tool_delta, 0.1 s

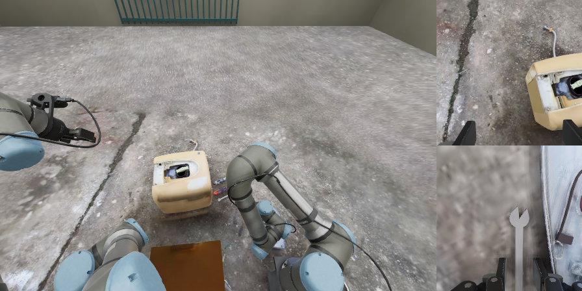R 259 1173 343, 0 100 0, 93 0 -36, 32. L -480 485 433, 3 89 46, 100 -4 1, 87. Camera 1191, 2 75 66, 100 -3 0

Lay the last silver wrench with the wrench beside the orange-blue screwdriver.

R500500504500500500501 L500500500500500500501
